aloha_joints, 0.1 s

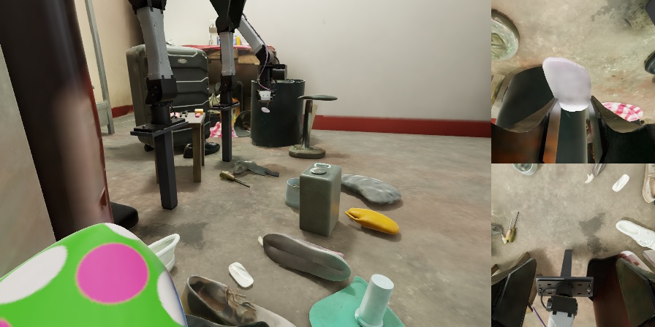R joints -10 84 109 -87 -5 -9, 270 -317 609, 47 1 -88, 1 -100 -1, 87. L joints -3 87 38 -42 -4 65, 197 313 300, -1 7 -100, -93 -37 -2, 30. Camera 545 -1024 490, -30 89 -34, 95 32 0
[-0.059, 1.517, 0.667, -0.732, -0.075, 1.137, 0.34, -0.178, 1.469, 1.906, -1.526, -0.095, -0.163, 1.00]

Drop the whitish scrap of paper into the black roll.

[0.231, 1.365, 0.713, -0.923, -0.095, 1.287, 0.00, -0.178, 1.469, 1.906, -1.526, -0.095, -0.163, 1.00]
